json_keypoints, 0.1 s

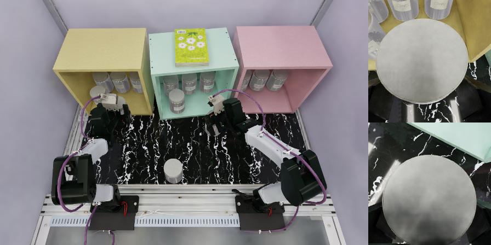R 335 -129 114, 60 41 -69, 57 -82 0, 81. L 400 314 122, 94 -10 -33, -10 -99 1, 81. Camera -144 4 974, 49 1 -87, 0 -100 -1
{"right": {"points": [263.8, -178.9, 196.7, 306.9, -87.9, 114.3, 364.0, -170.8, 114.1]}, "left": {"points": [287.0, 325.8, 161.0, 394.5, 263.6, 122.0, 405.0, 363.8, 121.4]}}

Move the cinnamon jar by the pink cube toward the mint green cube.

{"right": {"points": [279.7, -162.2, 198.2, 329.3, -77.0, 121.6, 373.5, -130.6, 122.0]}, "left": {"points": [311.0, 337.3, 163.2, 423.4, 293.0, 131.6, 429.4, 362.3, 132.2]}}
